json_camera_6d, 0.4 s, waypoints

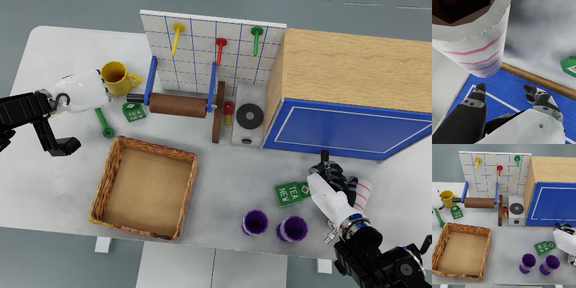R 276 74 722, 58 -41 71, -81 -20 55, 49, tips -3 132 204, -1 183 211, -19 118 166, -41 124 160, -62 131 156. L -291 -95 788, -13 7 99, 91 -39 15, 28, tips 13 118 202, 14 166 216, 27 115 170, 49 119 164, 70 124 158. Camera 757, 1 -32 -95
{"right": {"position": [0.276, 0.074, 0.722], "rotation": [0.080, 0.891, 0.448, -0.810, -0.203, 0.550], "gripper": 0.049, "thumb": [-0.003, 0.132, 0.204], "index": [-0.001, 0.183, 0.211], "middle": [-0.019, 0.118, 0.166], "ring": [-0.041, 0.124, 0.160], "little": [-0.062, 0.131, 0.156]}, "left": {"position": [-0.291, -0.095, 0.788], "rotation": [-0.401, -0.916, 0.013, 0.907, -0.394, 0.151], "gripper": 0.028, "thumb": [0.013, 0.118, 0.202], "index": [0.014, 0.166, 0.216], "middle": [0.027, 0.115, 0.170], "ring": [0.049, 0.119, 0.164], "little": [0.070, 0.124, 0.158]}}

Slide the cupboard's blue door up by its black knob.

{"right": {"position": [0.266, 0.070, 0.733], "rotation": [0.047, 0.898, 0.438, -0.804, -0.226, 0.550], "gripper": 0.046, "thumb": [-0.003, 0.131, 0.205], "index": [-0.001, 0.183, 0.211], "middle": [-0.019, 0.118, 0.166], "ring": [-0.041, 0.124, 0.160], "little": [-0.062, 0.131, 0.156]}, "left": {"position": [-0.291, -0.096, 0.787], "rotation": [-0.396, -0.918, 0.010, 0.908, -0.390, 0.153], "gripper": 0.025, "thumb": [0.013, 0.117, 0.202], "index": [0.014, 0.167, 0.216], "middle": [0.027, 0.115, 0.170], "ring": [0.049, 0.119, 0.164], "little": [0.070, 0.124, 0.158]}}
